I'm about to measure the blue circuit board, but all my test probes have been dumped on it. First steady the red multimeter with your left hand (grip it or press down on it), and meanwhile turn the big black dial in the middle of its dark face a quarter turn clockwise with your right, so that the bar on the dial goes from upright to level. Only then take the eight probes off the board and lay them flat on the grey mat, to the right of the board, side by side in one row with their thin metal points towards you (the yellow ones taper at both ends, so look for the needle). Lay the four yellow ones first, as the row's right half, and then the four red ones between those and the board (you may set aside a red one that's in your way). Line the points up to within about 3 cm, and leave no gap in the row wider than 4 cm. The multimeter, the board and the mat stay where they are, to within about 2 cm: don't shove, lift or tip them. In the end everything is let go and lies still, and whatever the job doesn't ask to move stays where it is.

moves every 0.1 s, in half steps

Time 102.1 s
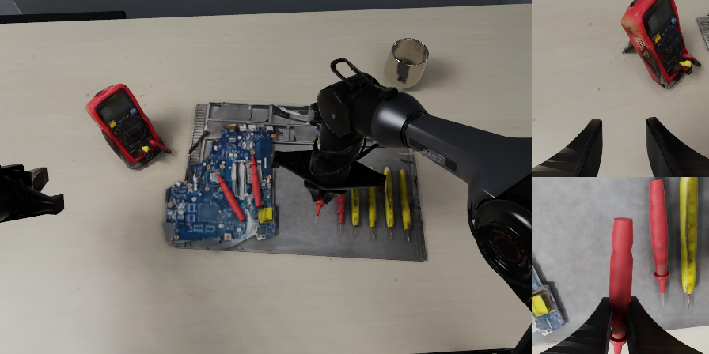C562 R526667325498600494597500475009 L421640322511567573599500485030

R522546501502456496500
R514538503502468496500
R510538502500482498500
R506536502500492498500
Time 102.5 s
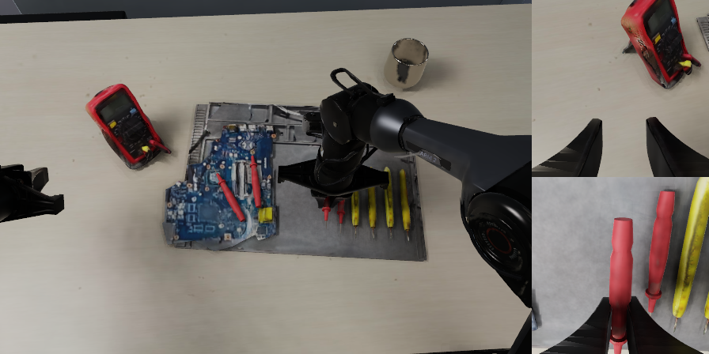C562 R528672326499600494600500491009 L421640322511567573599500485030

R504536500
R504532500
R504528500
R502526500
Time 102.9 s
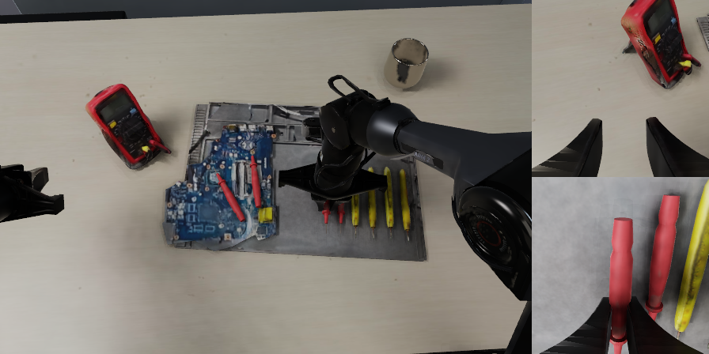C562 R528675326500600494600500492009 L421640322511567573599500485030

R502528498
R502528498
R502522498
R502516498
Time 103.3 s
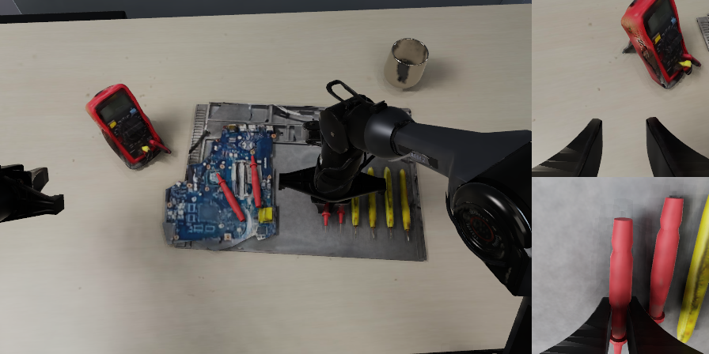C562 R528678326500600494600500492009 L421640322511567573599500485030

R502512498500498500512
R502512498500500498512
R502512498500500498508
R502512496
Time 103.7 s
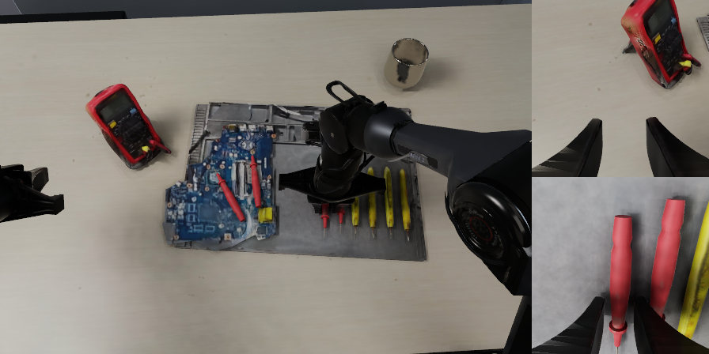C562 R528678326500600494600500492020 L421640322511567573599500485030

R500510496
R500506498
hold
hold
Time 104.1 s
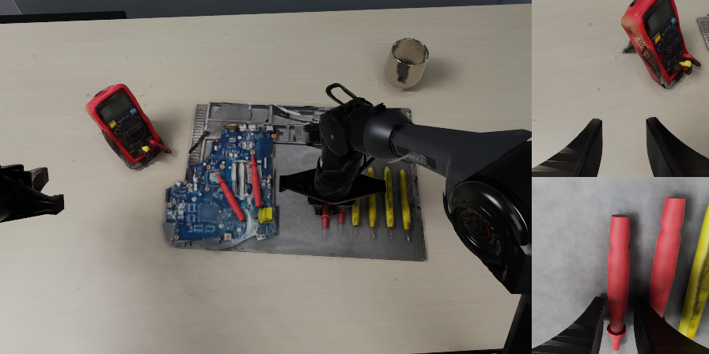C562 R528679326500600494600500492020 L421640322511567573599500485030

hold
hold
R500472500502496500500
R500442500504492500500
R488422505510478500513
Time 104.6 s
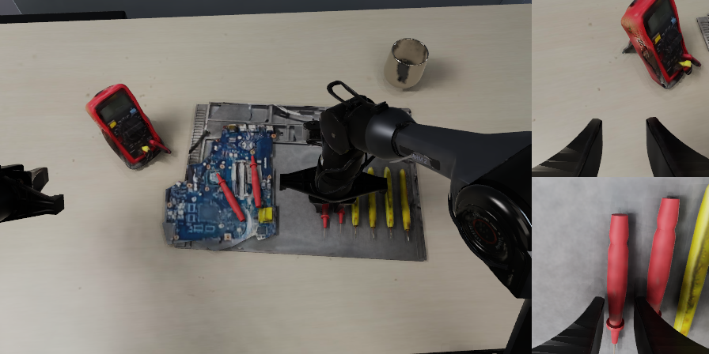C562 R528676326500600496600499494023 L421640322511567573599500485030

R473410511516466501513
R451430518520456499507
R435450521520452499500
R425472527520452497500
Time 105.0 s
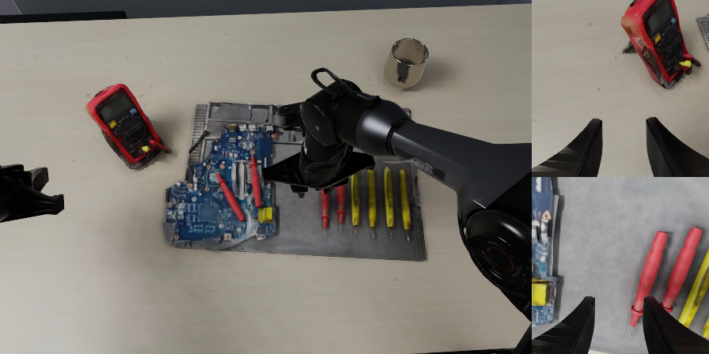C562 R520666329500600507599499516033 L421640322511567573599500485030

R421484528520452495500
R449494518512468495500
R453494516512470495500
R455494518510472494500
